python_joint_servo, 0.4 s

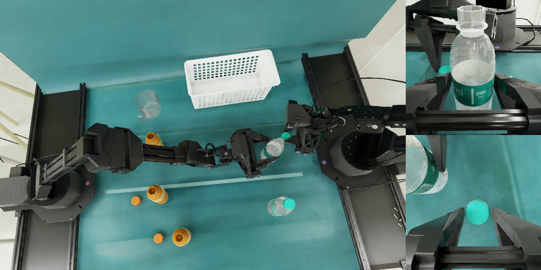R joints -32 -28 73 23 21 -39, 92 -275 47, 11 43 -89, 97 -25 1, 29. L joints 4 48 -2 0 -42 0, 40 -209 80, 6 -100 -8, -100 -6 0, 47. Camera -164 21 844, 34 -2 -94, -11 -99 -2
right.servo_j([-0.567, -0.492, 1.276, 0.408, 0.362, -0.686])
right.gripper.move(0.029)
left.servo_j([0.067, 0.838, -0.034, 0.003, -0.727, 0.004])
left.gripper.move(0.047)

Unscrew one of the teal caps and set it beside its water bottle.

right.servo_j([-0.532, -0.386, 1.326, 0.536, 0.219, -0.783])
right.gripper.move(0.000)
left.servo_j([0.069, 0.839, -0.032, 0.003, -0.724, 0.005])
left.gripper.move(0.003)
